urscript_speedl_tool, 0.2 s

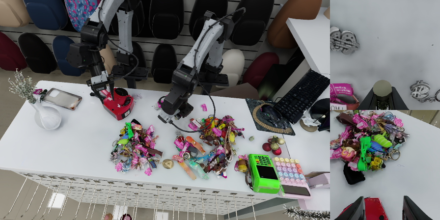R -206 582 452, 27 76 -60, -91 0 -41, 39. L 85 694 450, 1 100 0, -71 1 71, 14. Camera 748, 3 82 57, 100 -4 0

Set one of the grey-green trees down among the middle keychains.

speedl(in_tool([0.034, -0.049, 0.035, 0.28, -0.30, -0.37]), a=5) # right
rq_move(156) # right
speedl(in_tool([0.009, 0.010, 0.095, 0.00, -0.01, 0.05]), a=5) # left
rq_move(255) # left
